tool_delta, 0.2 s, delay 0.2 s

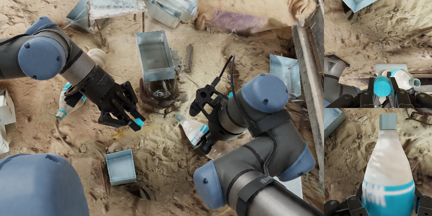R 141 748 399, -24 96 18, 57 -1 82, 61. L -34 677 408, 68 65 -33, 36 9 93, 24. Camera 879, 3 83 56, 100 -4 0

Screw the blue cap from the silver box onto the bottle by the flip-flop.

R523457470499511481459 L454520499502468500477
